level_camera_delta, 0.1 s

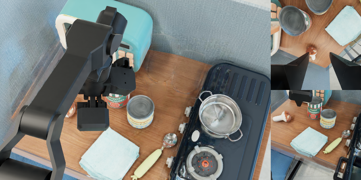R -102 722 372, -17 98 7, 7 8 -99, 45. Camera 850, 0 88 48, 100 0 0

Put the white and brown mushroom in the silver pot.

R443517513500491503502
